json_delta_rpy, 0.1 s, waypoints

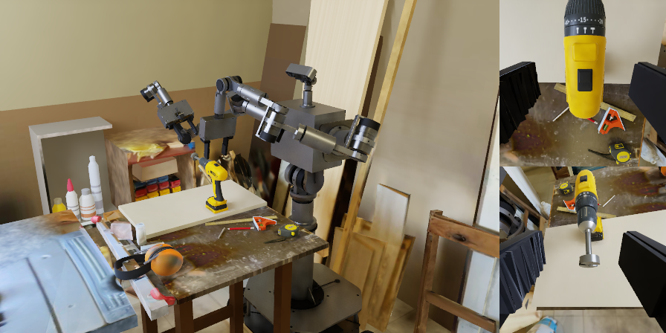R 356 -309 301, -12 77 -63, 97 -3 -22, 60. L 347 -88 271, 0 -20 -98, -100 1 -1, 72. Camera 1237 1479 870, -53 -78 -34, -83 56 0

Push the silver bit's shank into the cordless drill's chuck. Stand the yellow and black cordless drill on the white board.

{"done": true}
